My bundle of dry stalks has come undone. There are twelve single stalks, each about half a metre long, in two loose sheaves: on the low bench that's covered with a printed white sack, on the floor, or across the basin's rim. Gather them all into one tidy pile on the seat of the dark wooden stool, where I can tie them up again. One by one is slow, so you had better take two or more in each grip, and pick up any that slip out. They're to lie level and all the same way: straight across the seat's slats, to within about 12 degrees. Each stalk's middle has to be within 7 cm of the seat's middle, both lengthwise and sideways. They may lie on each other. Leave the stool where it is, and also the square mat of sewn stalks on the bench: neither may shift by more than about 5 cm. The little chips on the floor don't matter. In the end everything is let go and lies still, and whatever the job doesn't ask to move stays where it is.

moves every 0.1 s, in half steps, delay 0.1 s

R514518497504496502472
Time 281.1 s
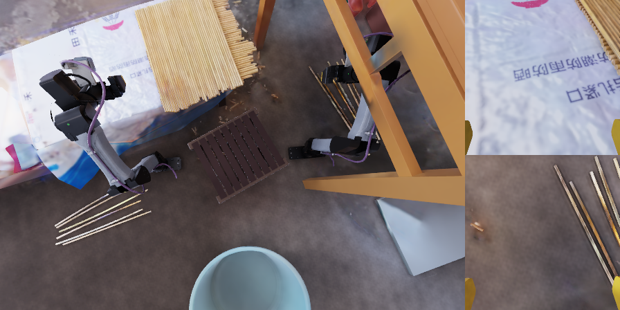C582 R613687360496589546600501507093 L390658341492555583599499510093

R531534493506494500472
R551554491513488501485
R558552491523480501500
R567560495534470501500
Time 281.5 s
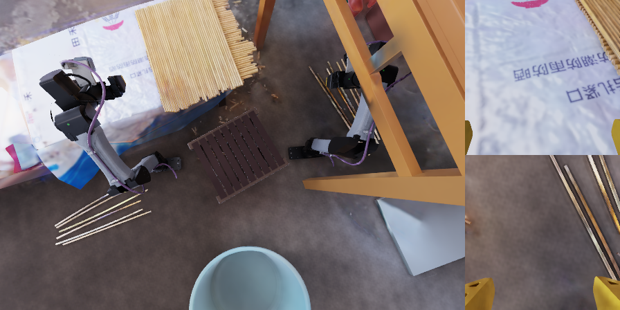C582 R620697357496591542600503504066 L390658341492555583599499510093

R574568500541464500500
R580576505544458499500
R584578511546454498500
R585578514549452496500
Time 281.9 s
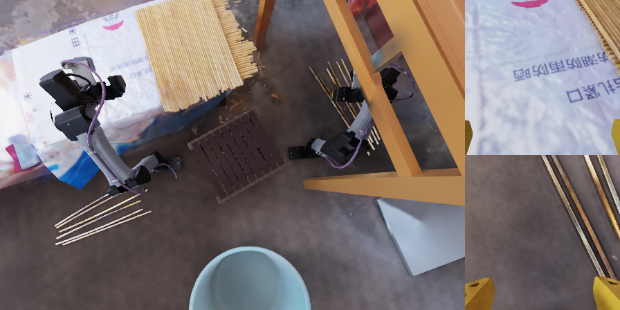C582 R635714351489586549599507510066 L390658341492555583599499510093

R589586515548450498500
R586588512546452499500
R582582510546454498500
R568568509543460496500
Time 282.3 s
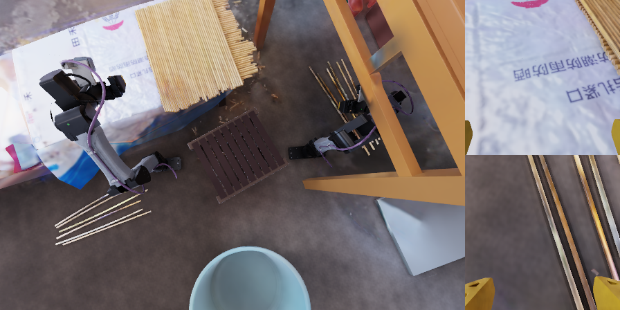C582 R651731349477578558596510524066 L390658341492555583599499510093

R558558507540464497500
R548536509536470496500
R545520512533476494500
R527500513526484494500
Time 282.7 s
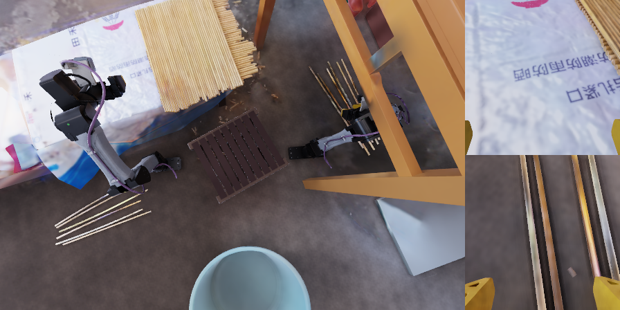C582 R661745348468571563592508538066 L390658341492555583599499510093

R512486514520488498500
R501480513517492501500
R500482511514496504500
R496486509510498506500
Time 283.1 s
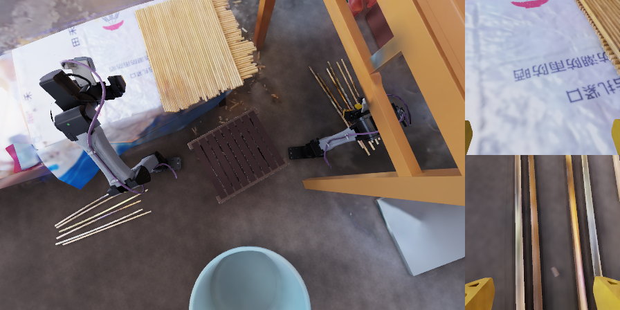C582 R664746349468568565590501543066 L390658341492555583599499510093

R497486507510498506500
R497488507508498506500
R495490502506500507500
R492494499501500507500
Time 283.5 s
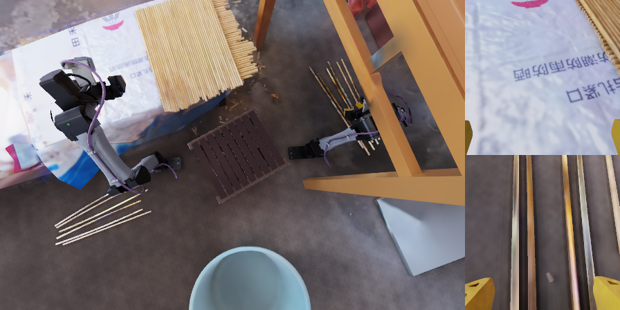C582 R665745350467565568590499544066 L390658341492555583599499510093

R491498496500500506500
R494500498
R496502498
hold
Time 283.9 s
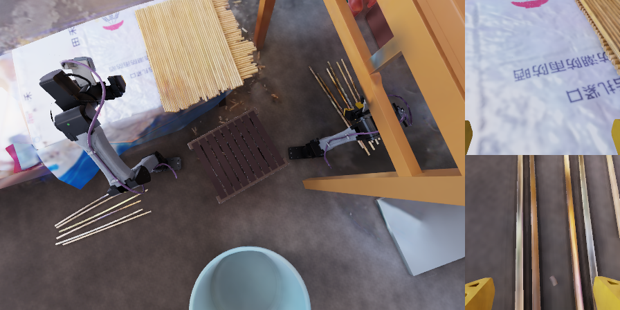C582 R664744350465564569590501544066 L390658341492555583599499510093

hold
hold
R490512504493498497486 L478500485498492499500
R478522511485496494486 L457500469497484501500
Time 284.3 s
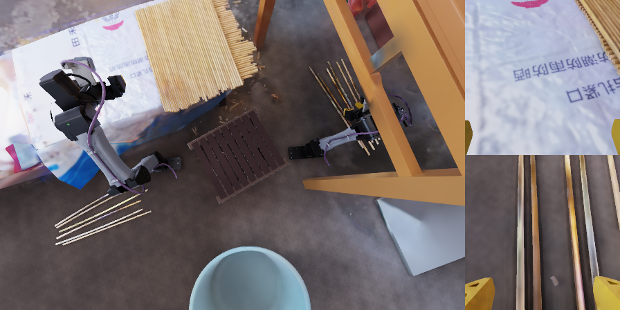C582 R663744350465564569590501544063 L390659341492555583599499510093

R469538513479494489492 L430500445496472500500
R459556515474494485500 L420496428496466500500
R472560510475496483500 L412496405497460501495
R491554507481500479500 L409492391499456502495
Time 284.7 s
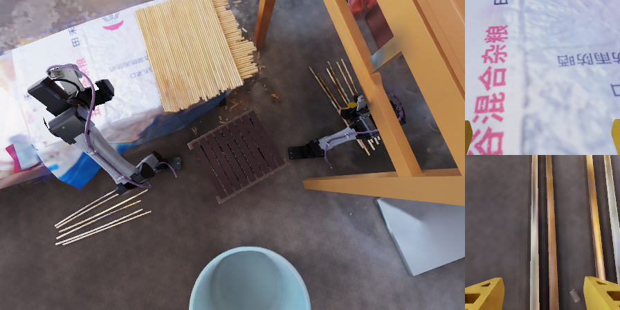C582 R657750352461568562587506548052 L375661333476559577595499531092

R510540506488502478500 L410492376499454502494
R512538503491504481500 L418496375501454503500
R512530503492504484500 L427498372501456503495
R508530501492502488500 L434502373503458503500
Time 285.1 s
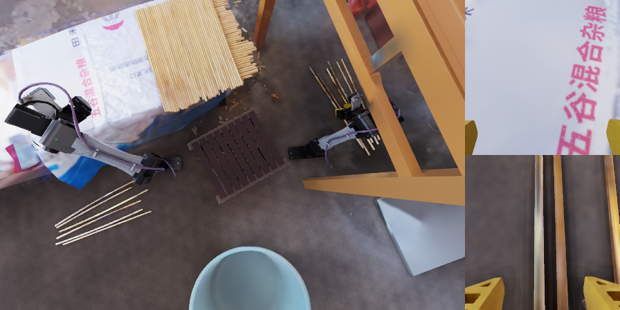C582 R656755352464573558587504549052 L354662311450561562578500563085

R506528502494502489500 L444512369505458504495
R502530501493502491500 L448520368505458504500
R500532500492502492500 L457532368505458504495
R500532500492502492500 L460526367504458510500
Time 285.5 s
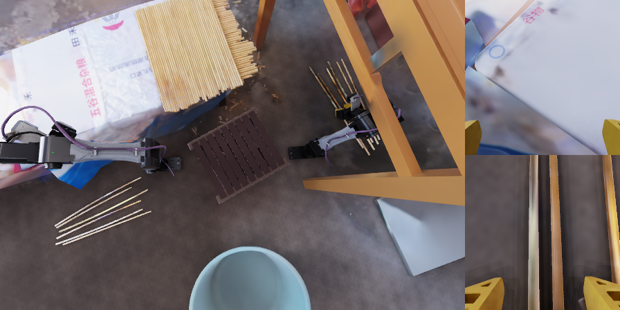C582 R657756353466574558588502548052 L343666285433562541551499586080

R502528501492502492460 L465530364503460514495
R501524498494500493460 L468534363501462518500
R501520498494500493467 L473544367499464519500
R501520498493500495487 L474552370497466518500
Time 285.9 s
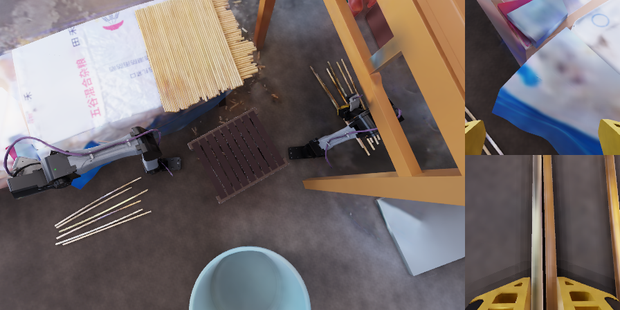C582 R657757353466574558588502548013 L337676259425563520523496597075

R501520498492500494489 L477560373493468517494
R501520498492500494489 L477564373492468514494
R501522498492500494489 L474576375491470511494
R501520498492500494490 L473588372492470508500
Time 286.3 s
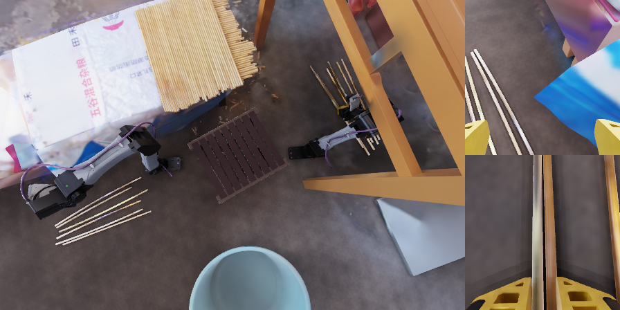C582 R657757353466574558588502548013 L336690238422562503501496600069

R501502498492500494490 L474604368492468503495
R499484497492500494490 L477608367493466501500
R494452500492500494490 L481610369493466501500
R487422501492498492500 L483610369493466501500
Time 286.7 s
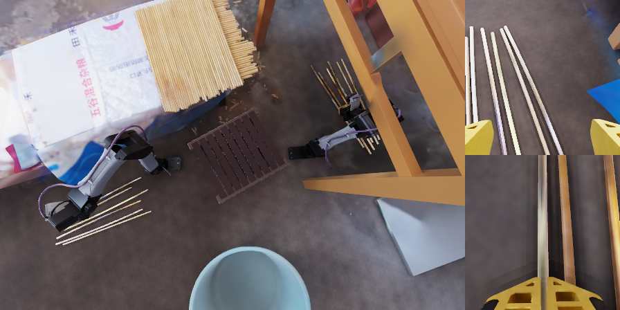C582 R656757353465574558588504548000 L334711220425565491485496599064

R463386511495494491500 L485610375492466503500
R440366514497490492500 L487610380490466502500
R408362512497486497500 L489596391490468504500
R391366507496484500500 L491584401490470504500
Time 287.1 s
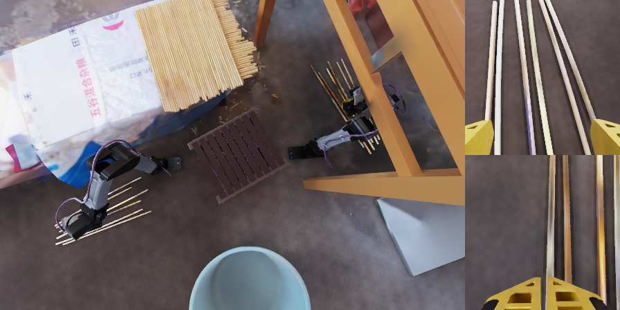C582 R651741356464574557585500553000 L333732204431569480469496595064

R379368500494484504500 L491560418491476507500
R376368496496484505500 L493548432491480507500
R375368489497484507500 L496524453493486506500
R374370487499482508500 L499510471495490507500
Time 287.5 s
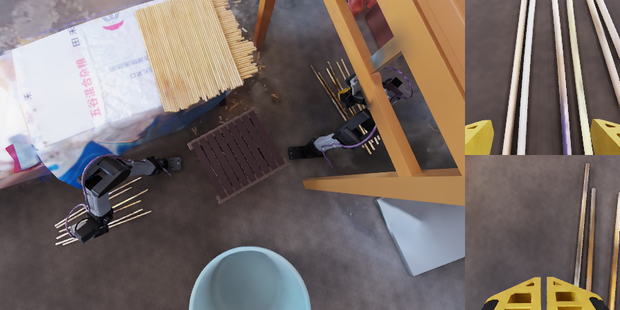C582 R634720358458574553577499563000 L332744194433569471459499591064

R369372481502480512500 L501502483496492505500
R367372477503480514500 L501502487498494504500
R363374469505478515500 L504506491
R362374467506476518500 L503506493
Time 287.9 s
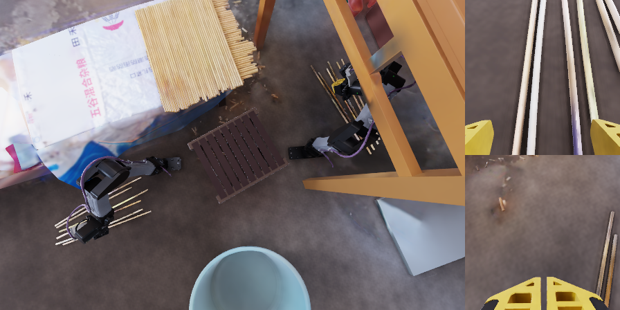C582 R616701358448571548567500574000 L331744192433567468457501590064

R358380461508474518500 L502506494
R356386456507472520500 L503508497
R349400451507466520500 L503506499
R348406448509464521500 L502504501
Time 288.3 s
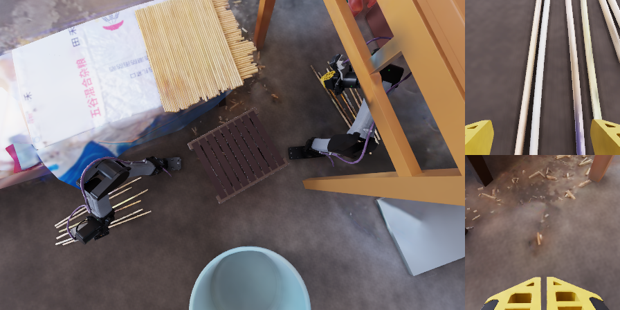C582 R593683354435565539552501585000 L332745191433567467456500590064

R345428445508458518500
R345444445509454515500
R346464443511452509500
R346474449518452508500
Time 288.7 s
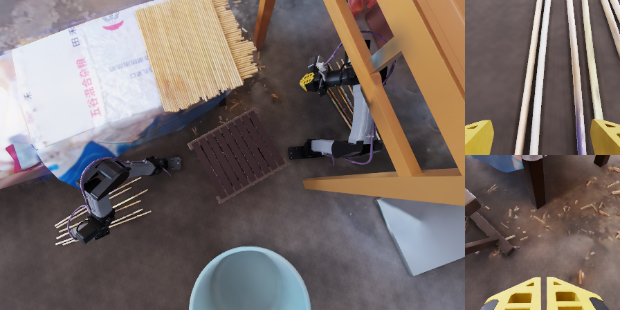C582 R567676344422560516525507597000 L332745191433567467456500590064

R353484448520454504500
R356496449520458498500
R364504446519464491500
R367502439522468489500
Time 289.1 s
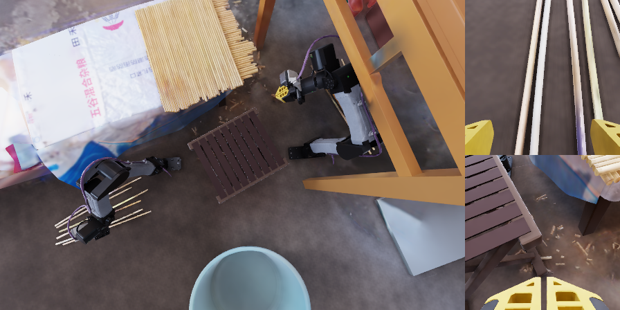C582 R543676329421560488490506599000 L332745191433567467456500590064

R380488424524472488500
R389478413526476489500
R402476401524482488500
R415484391519488484500
